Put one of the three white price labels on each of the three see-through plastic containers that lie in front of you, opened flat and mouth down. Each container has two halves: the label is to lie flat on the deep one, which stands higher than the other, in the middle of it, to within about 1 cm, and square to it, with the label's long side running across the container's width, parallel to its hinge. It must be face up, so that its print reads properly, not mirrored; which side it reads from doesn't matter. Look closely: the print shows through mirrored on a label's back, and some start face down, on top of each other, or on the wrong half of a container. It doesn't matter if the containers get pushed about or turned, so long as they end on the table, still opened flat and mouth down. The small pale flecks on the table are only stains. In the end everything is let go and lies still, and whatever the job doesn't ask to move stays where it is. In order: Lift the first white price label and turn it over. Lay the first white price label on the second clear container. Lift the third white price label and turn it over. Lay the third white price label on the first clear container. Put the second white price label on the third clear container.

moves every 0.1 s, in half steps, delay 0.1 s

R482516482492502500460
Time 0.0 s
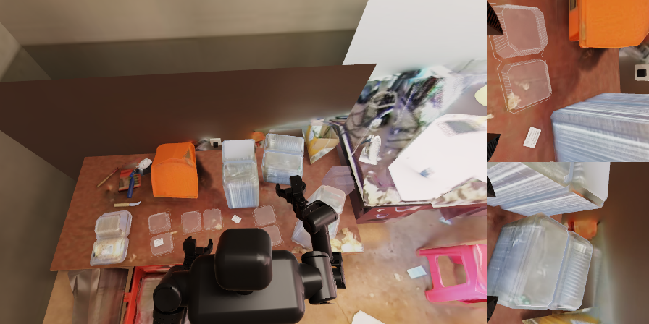C560 R551789386485558580598497520094e582781271 L441826323510561579599499489095e433754196

R465532465484504500460
R449536457484502504460
R451534459486502502474e464510487
R451540455486502502490e478506483
R473528475492502500500
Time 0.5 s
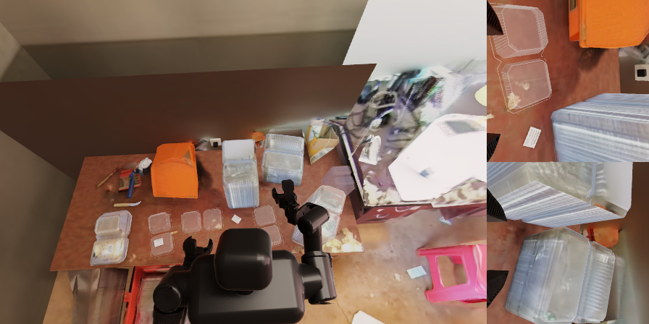C560 R542796377487567573598500518052e573784270 L441826323510561579599499489095e433754196

R469528473492502500500
R463534465490504500500
R449544453486502502500e471504475
R467528469490500502500e496500486
R469528471490500502500
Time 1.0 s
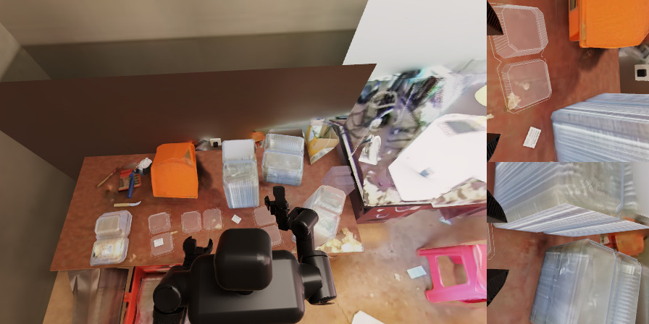C560 R533804368488573567599502516050e567785266 L441826323510561579599499489095e433754196

R465536465490504500500
R451544453486502500500
R467528469490500500500e502500488
R469526471492502500500e512498492
R469536465490504498500
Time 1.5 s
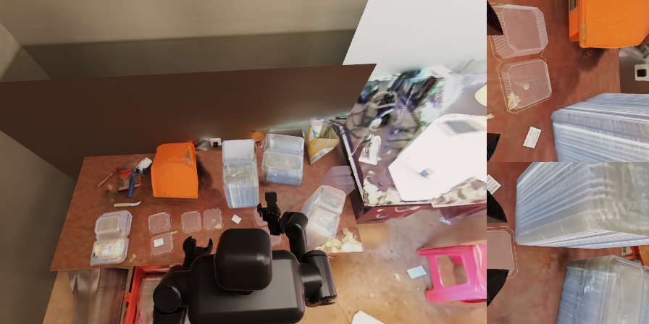C560 R525811361489578561599504513050e563785261 L441826323510561579599499489095e433754196

R449544451486502500500
R467528471490502500500
R467526471490502502500e516498496
R463532463490504500500e522498495
R457544453486500498500
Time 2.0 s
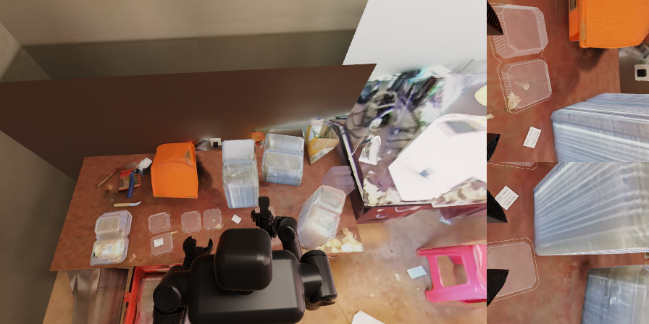C560 R516819352490583555599506509050e561785258 L441826323510561579599499489095e433754196

R469528469492500500500
R469526471492502500500
R461534461488504500500e508500500
R451542451486504500500e510500502
R473530471492500498500
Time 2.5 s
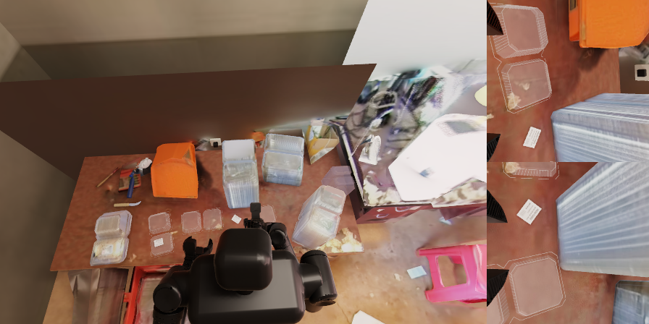C560 R507828343491588547600507506050e561785256 L441826323510561579599499489095e433754196

R469526471492500500500
R463534465490504498500e498500504
R451540451486502498500e496500506
R471526469492500498500
R471526473492502500500
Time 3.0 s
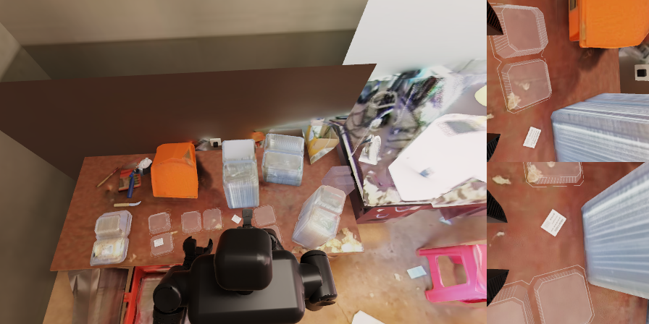C560 R498836334493592539600506504050e560785256 L441826323510561579599499489095e433754196

R461534465490504500500e490502506
R451540451486502500500e490502510
R457544457486502498500
R459548461484504498500
R467536469488504498500
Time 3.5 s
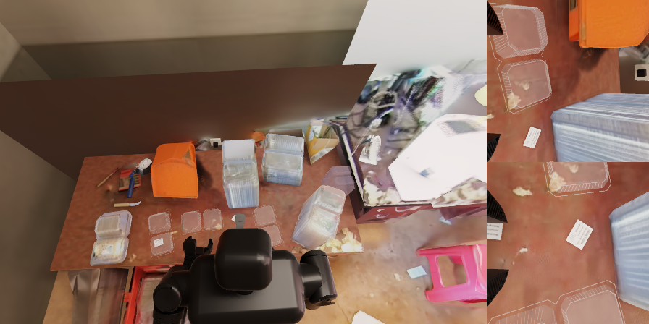C560 R489845325494595529600506500050e557785258 L441826323510561579599499489095e433754196

R471540473486504498500e495502528
R469550471482506498500e497502540
R479556478482506494500
R484552480482506496500
R490528492490502498500
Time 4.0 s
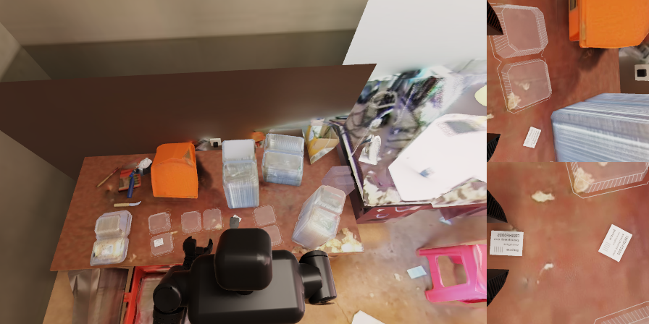C560 R482857318497599515600504494050e553785263 L441826323510561579599499489095e433754196

R496526496490502496500e503500538
R492530494488506498500e499498544
R502528500492504496500
R502524498492502496500
R500522500490502498500
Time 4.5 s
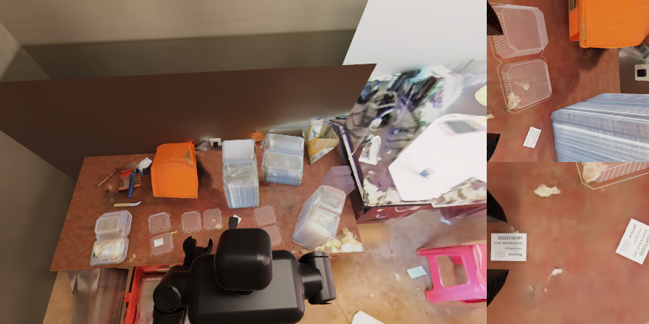C560 R480864316499600505599501490050e552785271 L441826323510561579599499489095e433754196

R496518502492502498500e501496538
R498512502494502498500e507496536
R502512502
R504516502
R502518500
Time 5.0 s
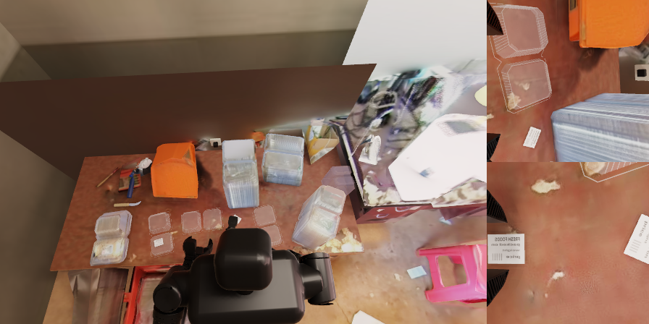C560 R480867316500600500599500488050e551784278 L441826323510561579599499489095e433754196

R500514502e513496528
R500506502e513496526
R504502506
hold
hold
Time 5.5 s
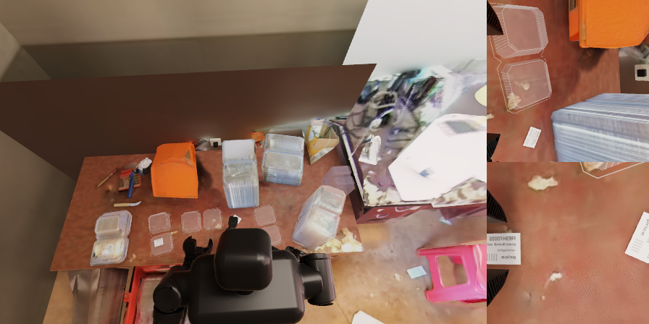C560 R480870316500600500599500488050e553784281 L441826323510561579599499489095e433754196

hold
R502506496
R504510492
R508510488
R508508490e516498516
R502510496e515496524
R500510504
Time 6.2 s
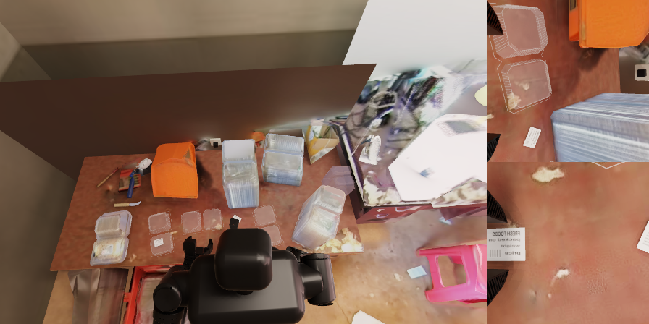C560 R481872314500600499599500488050e554784282 L441826323510561579599499489095e433754196

R500512502
R500512500
R498508502e502496518
R496504502e505494522
R502504504
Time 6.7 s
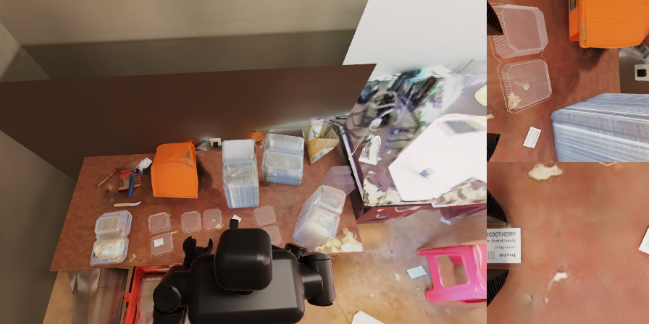C560 R480874314500600499599500488050e554783285 L441826323510561579599499489095e433754196

R504508500
R502508500
R500500500
hold
hold
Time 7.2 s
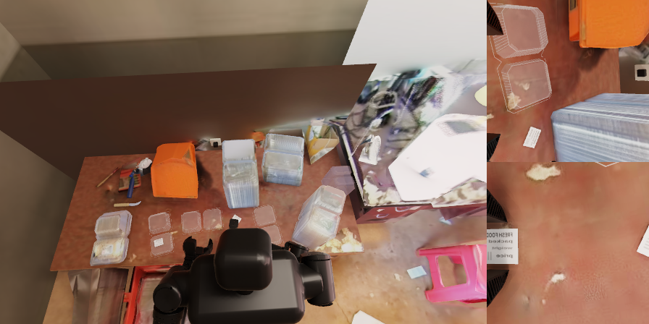C560 R480875315500600500599500488051e554782286 L441826323510561579599499489095e433754196

hold
R502500500500500500479
R500496500500500500479
R500498500500500500483
R502500500500500500492
R502500500500500500494
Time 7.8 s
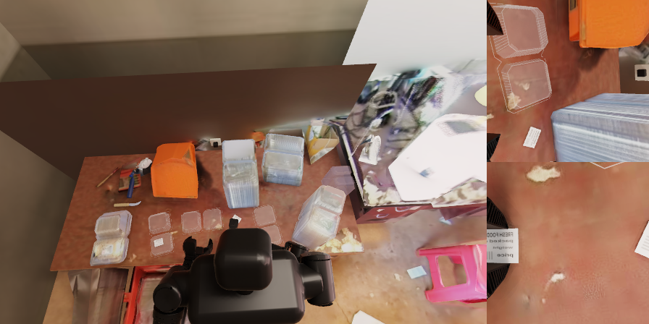C560 R480874315500600500599500489036e555783286 L441826323510561579599499489095e432754197

R502500498500500500494
R500500498500500500494
R500500498500500500504
hold
R500478500498500508500 L506490506502516496471
R498454500498498516500 L510480510504530490471
R496434506499496526500 L504470516506536492475e410492522
R490424506499496534500 L506468518506536492487e413494528
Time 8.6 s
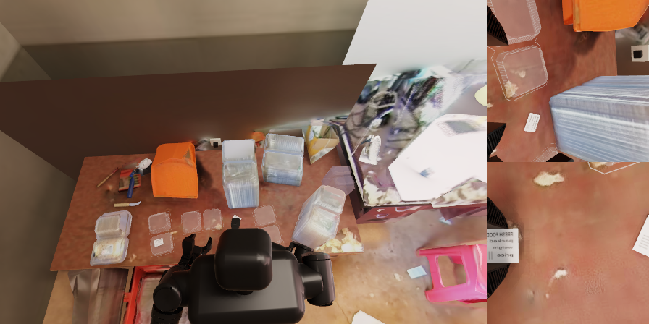C560 R481869314492600499599507489036e561782286 L443824324524559577597494475074e426754198

R494450508501498524500 L504478512504522496500
R492450510501498524500e548488509 L502478514504520496500
R486436508499496532500e556486511 L512470516506528492500
R496450514503498522500 L502476518506520496500
R490448518503498522500 L504478514506520494500
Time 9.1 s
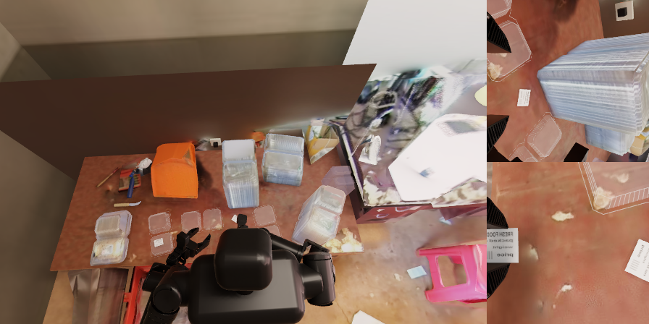C560 R479855316469595497595531491036e575780286 L446817328546554571587489452066e412753204

R482434516501496532500 L512474514508530490500
R492450518501498522500 L502480514508522494500
R490450520501498522500 L502482514508520494500
R480436520501496532500 L510476512508528490500
R493452526503498522500 L502482514506520494500
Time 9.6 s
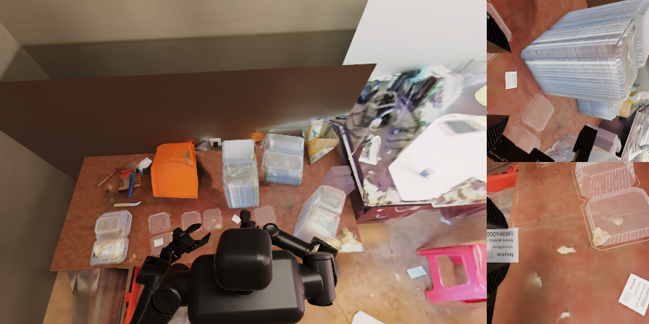C560 R475841318448585495585552493036e583778287 L449811330564545562574486434066e404754210

R491452524503498522500 L502484514508518494500
R479438523501498532500 L510478510510526488500
R489454526503500522500 L504484510508520492500
R489452526503498522500 L504488512510520492500
R481438524501496532500 L512482510512528488500
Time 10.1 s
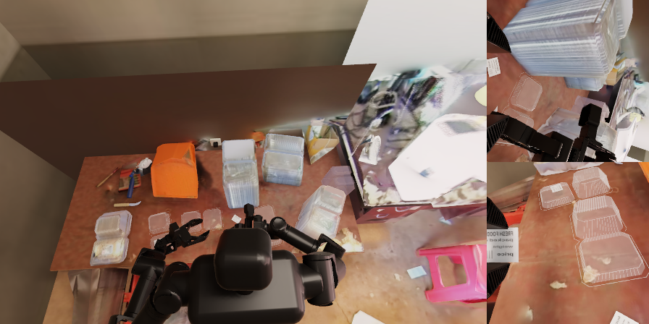C560 R472829323430571495572570495037e588775288 L451807332579535551558486420066e398758219

R491454526503500522500e504498500 L504488512508518492500
R491458524503500522500e500500498 L504486512510518490500
R481444522501498532500 L512482508512528486500
R483440528501498538500 L510482514516532484500
R485444528503498538500 L510482514516530484500
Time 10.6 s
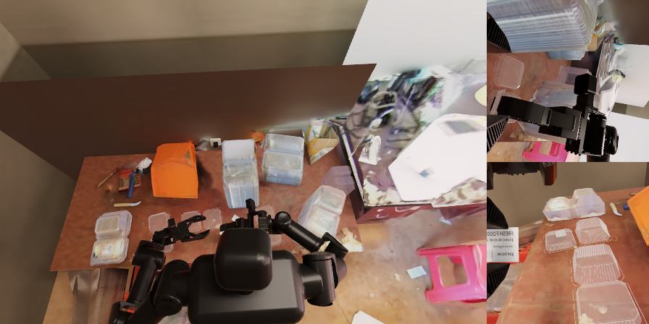C560 R468815328414550494550586496037e589774289 L454802333592521533536489407066e396763230

R489452526503500536500 L510486514516528482500
R489456522503500532500 L512486514516526482500
R492472514502500520500 L508492512510516488500
R492476512502500520500 L508492510508512490500
R490472512501500524500 L508492506508514490500
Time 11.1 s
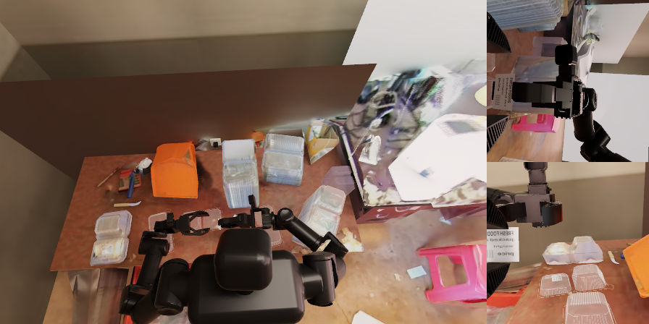C560 R465805333403525494525597498037e589774291 L457799335599506514514497401066e399771245

R492476512501500522500 L510492508508512490500
R494484508502498514500 L506494508506508494500
R494486508502500510500 L508496506
R494482508500500512500 L510496504
R494482506500500516500 L512498502e490494502
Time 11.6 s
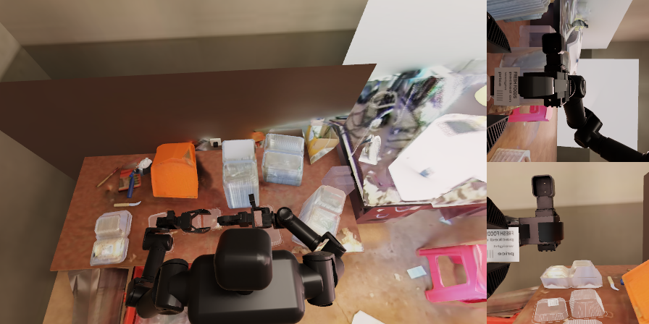C560 R464801335401510494510599499037e587775291 L459797336600500506506501400066e402774251

R494484508502500514500 L514498502e490494504
R494484508502500514500 L512498500
R496488504500500508500 L508496502
R498496502 L502498500
R498496500
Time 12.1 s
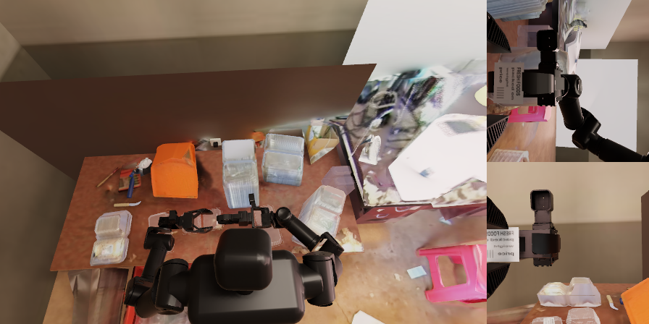C560 R463798336400501494501600499037e585775292 L461797336600499506506500400066e401773251

R498496502
R498496502
R498496500
R498496500
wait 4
L508502502
L514502502
L518500502
L514498502
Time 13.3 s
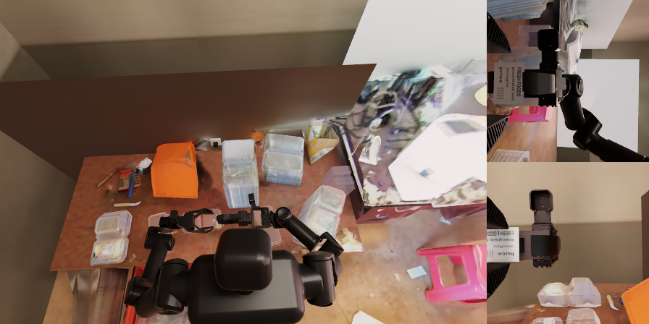C560 R463798336400501494501600499037e585775292 L462797337600500506506500400066e401773251

L512498502
L514498502
L514498502
L510498500500500498476
L506500500500500498476
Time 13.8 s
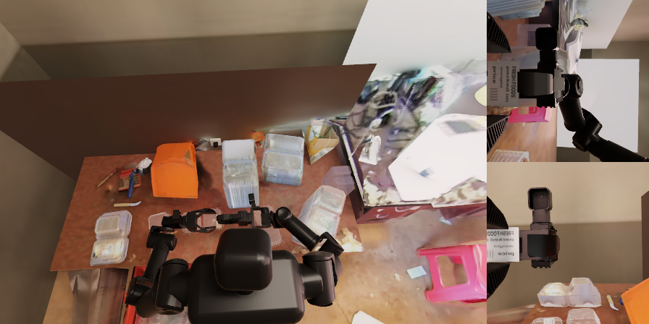C560 R463798336400501494501600499037e585775292 L465797337600500506506500400064e402774251

L504500500500500500481
L504500500500500500492
L504500500500500500495
L502500500500500500495
L502500500500500500495
R500500500500500500516 L502500500500500500505
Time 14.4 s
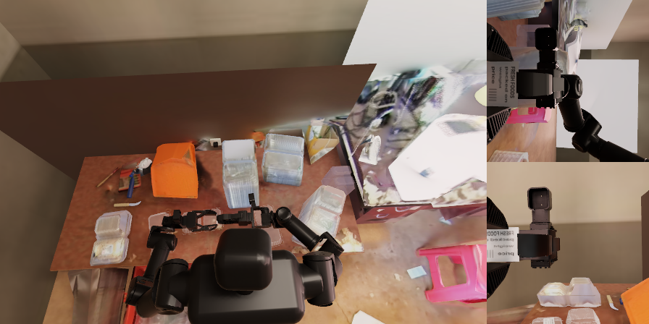C560 R463798336400501494501600499036e585775292 L466797337600500507507500400049e402774251

R500500500500500500516
R500500500500500500513
R500500500500500500505
hold
hold
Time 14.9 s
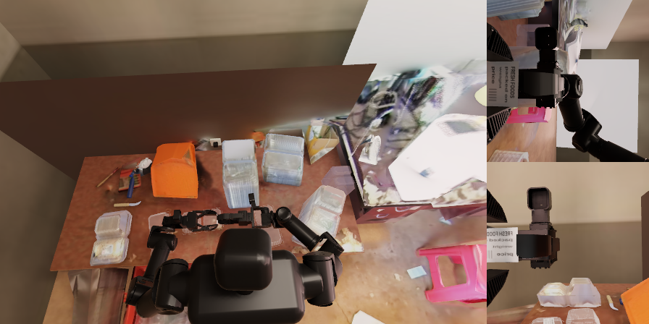C560 R463798336400501494501600499051e585775292 L466797337600500507507500400049e402774251

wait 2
R518500502 L478512503498500510500
R538500503 L458524505496500518500
R546504505 L444538513497500526500
R538502503 L444550517497500530500
R528502501 L452544515499500524500
R526502501 L454544515497500524500
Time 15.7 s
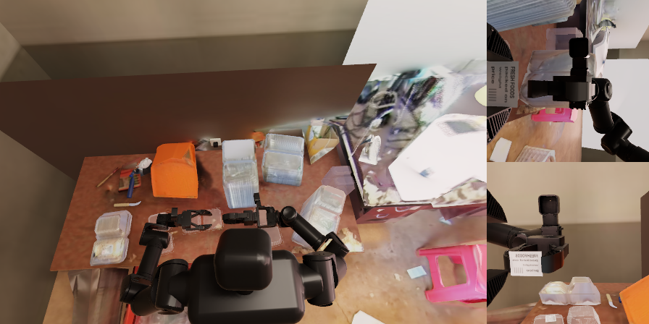C560 R470797336400500494500600500051e590773291 L456806339598518506506499400049e397770254

R526502501 L452550517497500528500
R524502501 L456546517497498524500
R522500503 L456546517497498524500
R522500501 L452554517497500528500
R520502502 L454546517499500524500
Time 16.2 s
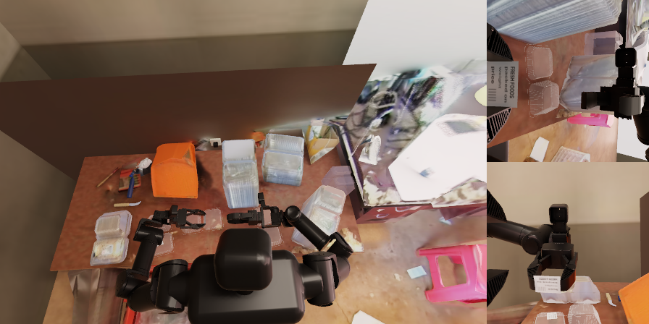C560 R476797337400500494500600500051e593771291 L444820343590542506507498400049e394768259

R512502502 L456546517497498524500
R506502502 L452552517497498528500
R504502500 L456544517497500524500
R504502500 L456544517497500526500
R504502502 L452550517497498532500
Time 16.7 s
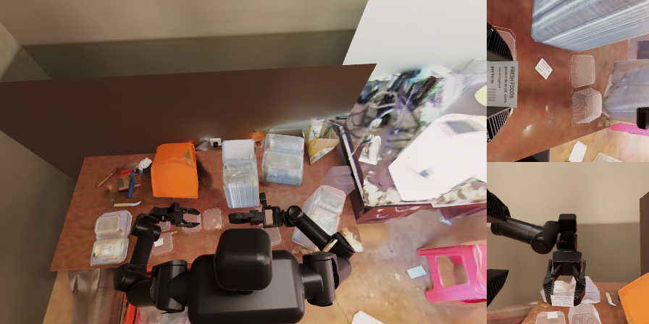C560 R477797337400500494500600500051e594771290 L435831347580560505508497400049e392766263

R504502502 L464534513499498522500
L468532511497500524500
L460544513495498534500
L460542515497498536500
L464540515497500536500
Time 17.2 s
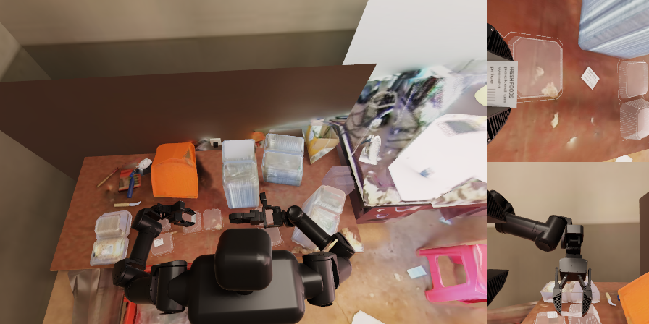C560 R477797337400500494500600500051e595771290 L425842350561579504511496401049e391764267

L468536513497500538500
L474532511497498538500
L478530509497498536500
L484526506497500532500
L496514506498500520500
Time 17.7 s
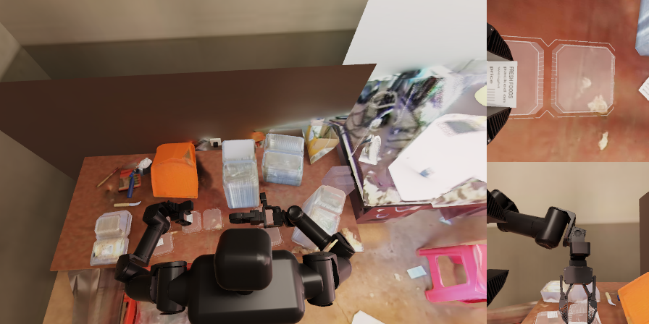C560 R477797337400500494500600500051e595771290 L416852353531595502515497401049e391764270

L498512504498500518500
L492514502499500522500
L498514502498500520500
L500510502498500512500
L500510502498500512500
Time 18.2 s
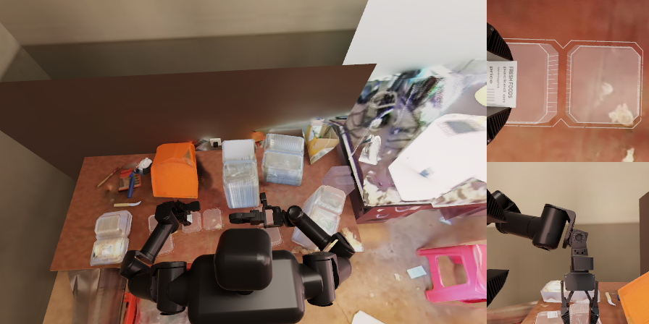C560 R477797337400500494500600500051e595771290 L415856353513599501516499401049e394766272

L496512500498498518500
L500514498498500518500
L504510500498500512500
L502504500
hold
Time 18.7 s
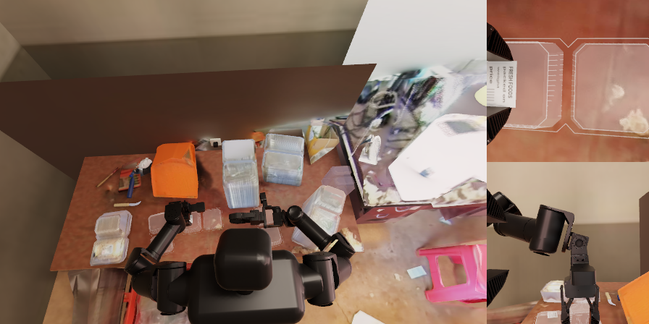C560 R477797337400500494500600500051e595771290 L414859354501600500516500401049e397768274

hold
hold
L498506498500502500500
L498510498
L498512498
L500512498
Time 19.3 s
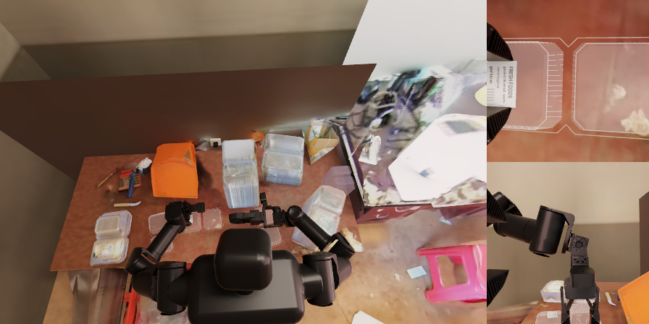C560 R477797337400500494500600500051e595771290 L414860354501600500516500401049e397768275

L502510498
L502508500
L502506500500502500514
L504504500500502500505
L502500500500500500511
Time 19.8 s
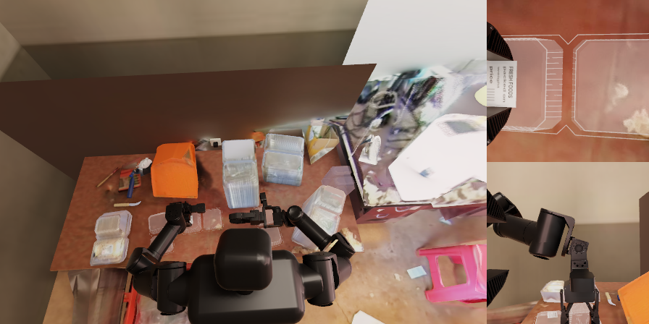C560 R477797337400500494500600500051e595771290 L414862353501600500515500401053e398769275

L500498502500500500506
L500498502500500500505
hold
hold
hold
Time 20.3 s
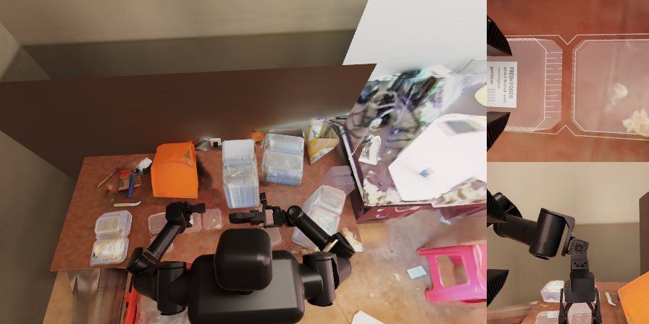C560 R477797337400500494500600500051e595771290 L414862354500600500515500401061e397768275

L492476492500500500490
L480452484500498500490
L457458473502496500492
L445476461500494500500
L439486451
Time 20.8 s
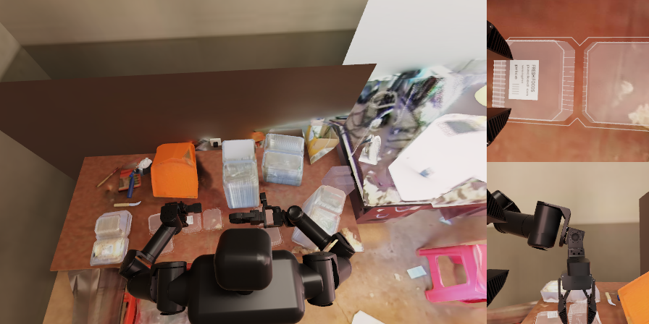C560 R477797337400500494500600500051e595771290 L409854350501600500517500401052e392765271

L461490471
L461496469500498500500
L453500461500496500500
L435500452500494502500
L461500469
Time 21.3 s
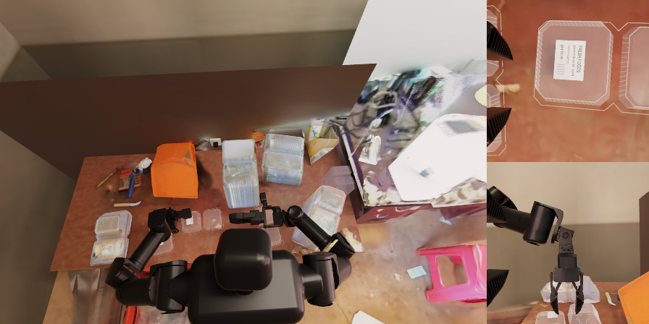C560 R477797337400500494500600500051e595771290 L397853341501600500520500402052e385759262

L459502467498498500500
L451502461500496498500
L443500461
L445504459498494502500
L443506455498492502500
